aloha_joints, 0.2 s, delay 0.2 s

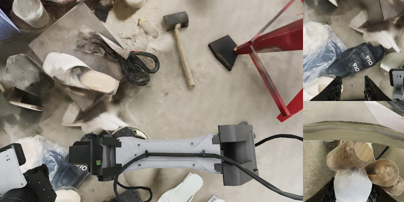R joints 63 110 92 -80 3 -28, 155 59 114, -1 -14 -99, 100 1 -1, 36. L joints 12 65 90 -91 8 16, 204 252 299, 42 -5 -91, -11 -99 1, 28. Camera 147 -1 782, 15 -9 -99, -49 -87 0
[0.206, 1.132, 1.570, -1.585, 0.141, 0.277, 0.29, 1.102, 1.919, 1.609, -1.393, 0.054, -0.488, 0.38]

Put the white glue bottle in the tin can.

[0.206, 1.132, 1.570, -1.585, 0.141, 0.277, 0.30, 1.094, 1.887, 1.631, -1.414, 0.037, -0.497, 0.55]
